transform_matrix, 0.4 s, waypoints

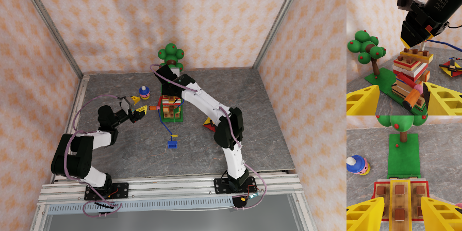R 434 -24 210, 64 0 -77, -4 -100 -3, 45. L 360 130 197, 60 -80 0, -80 -60 -5, 52. Camera -175 4 956, 52 -3 -85, -5 -100 0
right matrix: 0.764 -0.035 0.644 0.434 -0.046 -0.999 -0.001 -0.024 0.643 -0.029 -0.765 0.210; gripper: 0.045
left matrix: -0.044 -0.800 0.598 0.360 -0.031 -0.597 -0.802 0.130 0.999 -0.053 0.001 0.197; gripper: 0.052

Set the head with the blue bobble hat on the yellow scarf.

right matrix: 0.754 -0.024 0.656 0.408 -0.045 -0.999 0.015 -0.047 0.655 -0.041 -0.754 0.275
left matrix: 0.049 -0.755 0.653 0.429 -0.142 -0.653 -0.744 0.138 0.989 -0.056 -0.139 0.218; gripper: 0.051
